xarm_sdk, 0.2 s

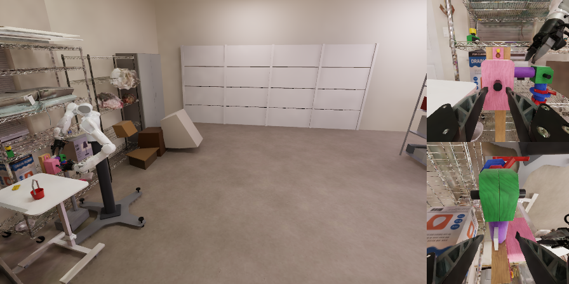R 403 -47 76, 22 49 -85, -86 51 7, 65. L 322 148 18, 86 -51 0, -51 -86 0, 39. Camera -412 2536 1026, -32 -88 -35, -94 35 0
right.set_servo_cartesian([402.5, -46.7, 75.9, 174.9, 31.9, -123.5])
right.set_gripper_position(634)
left.set_servo_cartesian([322.5, 148.2, 17.6, 21.7, -89.8, 127.5])
left.set_gripper_position(380)

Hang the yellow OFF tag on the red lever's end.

right.set_gripper_position(639)
left.set_servo_cartesian([325.6, 178.7, 24.1, 155.0, -86.7, -6.3])
left.set_gripper_position(387)
